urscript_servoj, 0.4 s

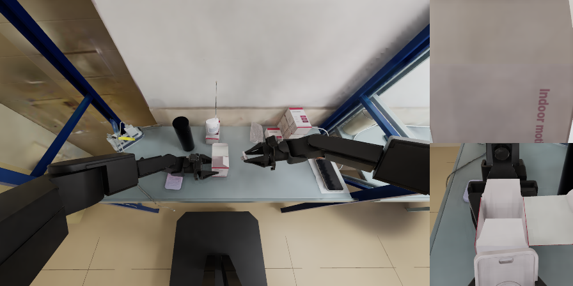R joints -43 48 83 -88 -34 37 -18, 434 -96 162, 0 95 -31, 100 0 0, 28. L joints 35 -27 -88 59 19 -32 50, 432 17 64, -1 -100 -2, -100 1 0, 47. Torso joints 0. Base. Camera 220 26 627, 51 -1 -86, -1 -100 0
servoj([-0.7517, 0.8406, 1.4547, -1.5420, -0.5861, 0.6456, -0.3168]) # right
rq_move(185) # right
servoj([0.6179, -0.4630, -1.5276, 1.0300, 0.3381, -0.5538, 0.8796]) # left
rq_move(135) # left
set_torso([0.000])
set_base([0.000, 0.000, 0.0000])

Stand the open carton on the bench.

rq_move(200) # right
servoj([0.6128, -0.4652, -1.5190, 1.0314, 0.3415, -0.5441, 0.8691]) # left
rq_move(141) # left
